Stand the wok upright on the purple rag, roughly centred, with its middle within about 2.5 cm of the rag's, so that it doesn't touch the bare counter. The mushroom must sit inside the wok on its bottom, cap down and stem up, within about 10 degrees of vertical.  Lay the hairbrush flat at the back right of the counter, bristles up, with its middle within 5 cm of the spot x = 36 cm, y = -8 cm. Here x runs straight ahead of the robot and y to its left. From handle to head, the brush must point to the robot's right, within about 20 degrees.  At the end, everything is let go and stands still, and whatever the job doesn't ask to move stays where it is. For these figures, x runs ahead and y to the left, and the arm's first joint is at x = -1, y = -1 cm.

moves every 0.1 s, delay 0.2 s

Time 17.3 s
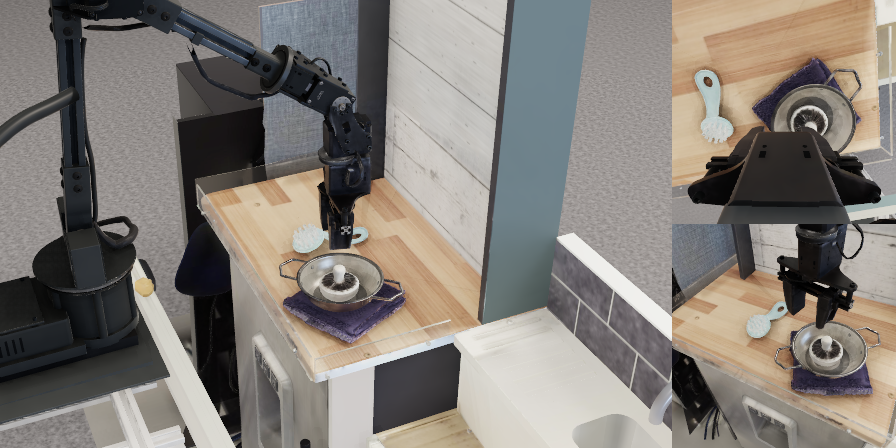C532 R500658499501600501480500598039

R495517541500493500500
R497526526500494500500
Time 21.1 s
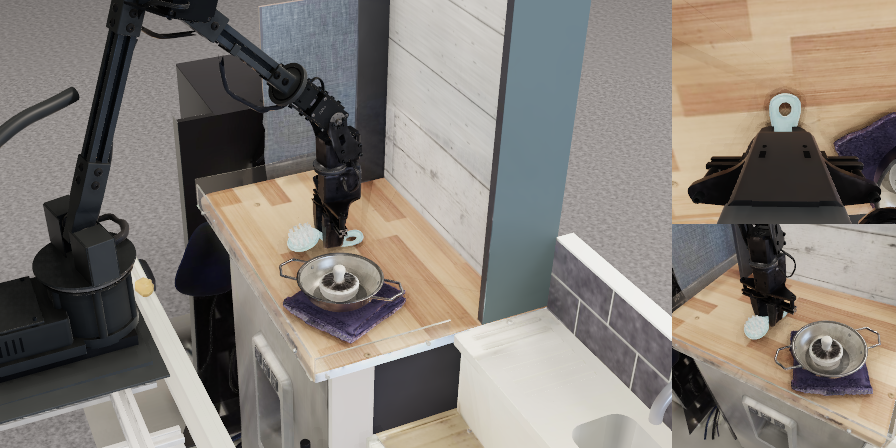C532 R498674519500600500464500593019

R529476485502470496490
R532483480502471497490
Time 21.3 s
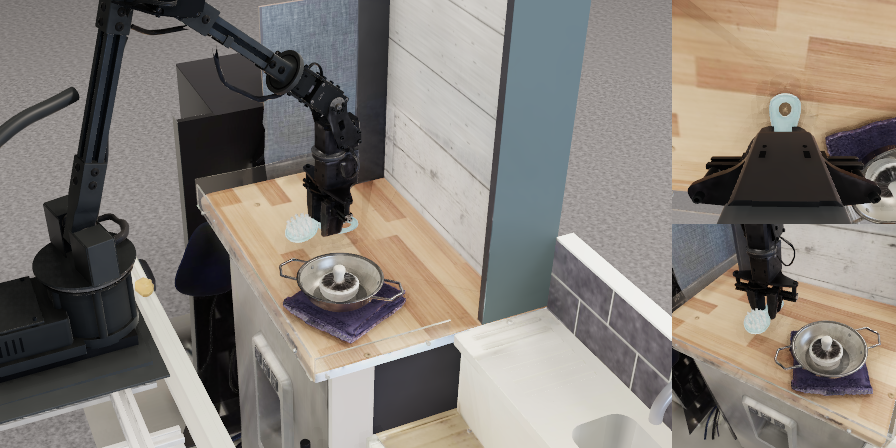C532 R498669518499600499443500582019

R531487480501470498490
R531491478500471498490
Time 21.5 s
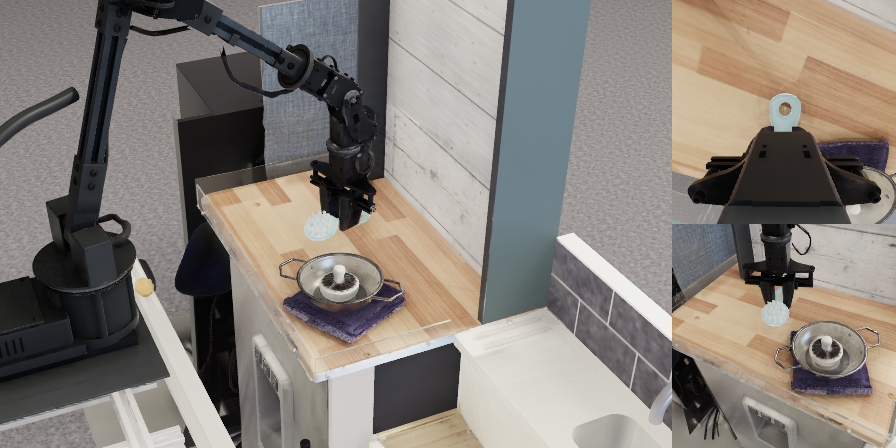C532 R503666515500600501425500566019

R531493478501471498490
R530497478500471499490
